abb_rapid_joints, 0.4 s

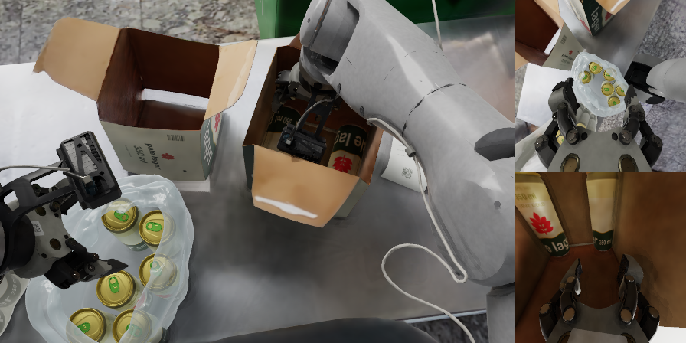R joints 33 -93 -74 -50 -75 -33 -52, 576 -113 135, 9 15 -98, 43 89 18, 67. L joints 85 40 -106 -123 -30 -31 -39, 345 169 332, 23 -49 -84, -92 -39 -3, 86. Camera 180 7 912, 35 -4 -94, -12 -99 0
T_ROB_R: MoveAbsJ [32.8,-93.1,-74.4,-49.5,-75.3,-32.6,-51.5], vmax, fine, tool0;
T_ROB_R: g_MoveTo 66.5;
T_ROB_L: MoveAbsJ [84.5,40.0,-105.8,-122.7,-29.6,-31.5,-39.5], vmax, fine, tool0;
T_ROB_L: g_MoveTo 85.5;

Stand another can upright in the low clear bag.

T_ROB_R: MoveAbsJ [24.8,-91.0,-70.0,-47.8,-76.0,-30.8,-44.6], vmax, fine, tool0;
T_ROB_R: g_MoveTo 66.2;
T_ROB_L: g_MoveTo 85.8;
